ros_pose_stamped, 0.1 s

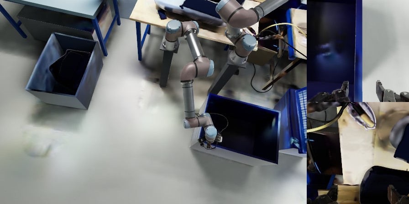R 373 -369 1140, 47 0 -88, 2 100 1, 87. L -738 -221 477, -1 -24 -97, -100 2 0, 52. Camera -1162 218 2044, 39 7 -92, 24 -97 3
right_pose: {position: {x: 0.3726, y: -0.3693, z: 1.1402}, orientation: {x: 0.009, y: 0.971, z: 0.002, w: 0.241}}
right_gripper: {position: 0.0870}
left_pose: {position: {x: -0.7385, y: -0.2211, z: 0.4774}, orientation: {x: 0.694, y: -0.709, z: 0.084, w: 0.088}}
left_gripper: {position: 0.0517}

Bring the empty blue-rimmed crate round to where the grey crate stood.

right_gripper: {position: 0.0876}
left_pose: {position: {x: -0.7345, y: -0.2217, z: 0.4501}, orientation: {x: 0.695, y: -0.709, z: 0.084, w: 0.086}}
left_gripper: {position: 0.0522}
